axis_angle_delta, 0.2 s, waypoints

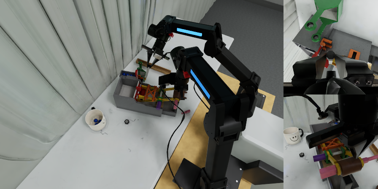R 517 -119 152, 2 75 -66, -86 -33 -40, 19. L 293 -35 203, 0 -14 -99, -49 86 -12, 0. Camera 192 420 874, 30 -42 -86, -83 -56 -1

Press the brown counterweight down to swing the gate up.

right position: 0.0 0.0 0.0; rotation: 0.91 -0.16 0.38 0.1; gripper: 0.0
left position: 0.1 1.4 -0.5; rotation: 0.98 0.07 0.16 3.4
